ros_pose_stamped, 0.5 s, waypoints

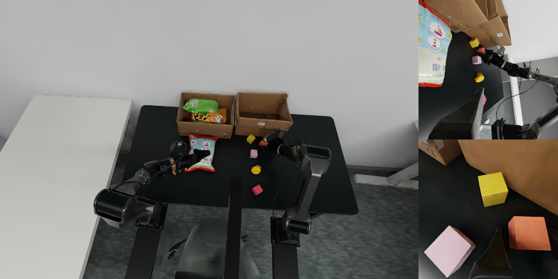R 452 -228 19, 54 43 -72, 61 -79 -1, 60. L 231 99 240, 51 -81 -31, -9 -40 91, 99. Camera -187 44 1110, 50 3 -86, 11 -99 2
right_pose: {position: {x: 0.4520, y: -0.2283, z: 0.0191}, orientation: {x: -0.878, y: -0.298, z: -0.353, w: 0.126}}
right_gripper: {position: 0.0600}
left_pose: {position: {x: 0.2313, y: 0.0994, z: 0.2395}, orientation: {x: 0.801, y: 0.107, z: 0.245, w: 0.536}}
left_gripper: {position: 0.0986}

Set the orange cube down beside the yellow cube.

right_pose: {position: {x: 0.4364, y: -0.2378, z: 0.0677}, orientation: {x: -0.872, y: -0.289, z: -0.378, w: 0.112}}
right_gripper: {position: 0.0602}
left_pose: {position: {x: 0.2315, y: 0.0994, z: 0.2397}, orientation: {x: 0.801, y: 0.106, z: 0.245, w: 0.536}}
left_gripper: {position: 0.0999}
